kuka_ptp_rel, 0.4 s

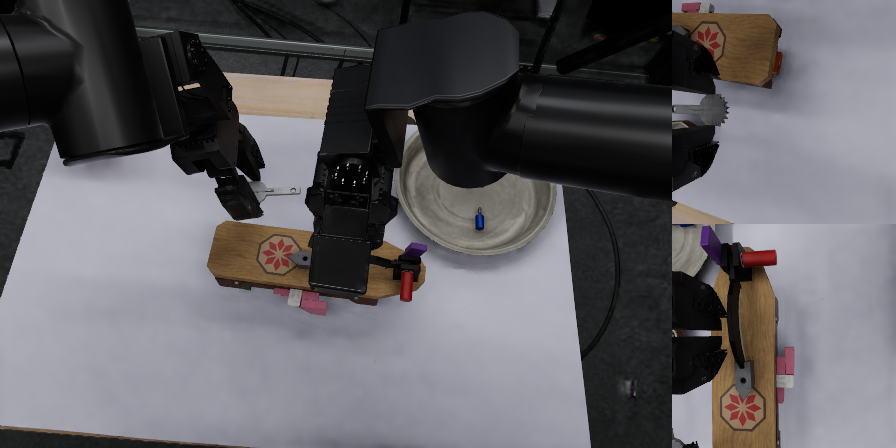R joints -107 -18 111 -93 -6 -14 72, 413 24 140, -1 0 -100, 7 100 0, 6. L joints -124 37 -131 -102 -112 -41 38, 475 151 137, 2 -25 -97, 99 11 -1, 32. Camera 155 21 759, 41 3 -91, 7 -100 0

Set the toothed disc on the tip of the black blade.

R: PTP_REL {A1 0.59, A2 0.17, A3 0.32, A4 0.34, A5 0.52, A6 0.02, A7 -0.50}
R: GRIP(4.3)
L: PTP_REL {A1 -1.98, A2 2.46, A3 -0.71, A4 -5.27, A5 -0.58, A6 -0.36, A7 -0.84}
L: GRIP(0.0)
